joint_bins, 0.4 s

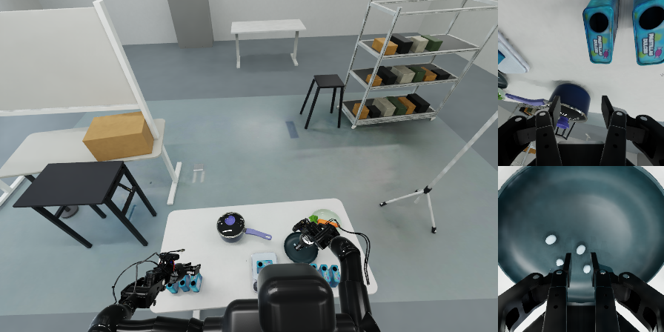R joints 81 -11 -42 44 -66 37 16, 449 -216 36, 14 10 -98, -56 83 1, 25. L joints -99 86 50 -102 78 -14 -17, 316 357 177, 48 -38 -79, 29 92 -27, 56. Camera -77 63 1296, 69 0 -73, -3 -100 -3

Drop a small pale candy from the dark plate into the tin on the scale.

121 132 127 119 126 125 131 0 128 128 128 128 128 128 128 163
